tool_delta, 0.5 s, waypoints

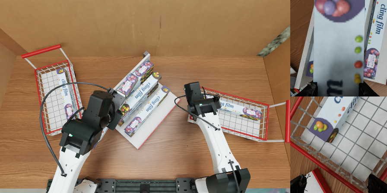R 258 810 217, 36 89 27, 28 17 -94, 62. L -127 657 168, 14 86 50, 86 15 -49, 37. Camera 988, 0 95 32, 100 0 0

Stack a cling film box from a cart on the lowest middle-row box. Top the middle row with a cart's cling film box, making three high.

R628529563470505536501 L547599599496497519463
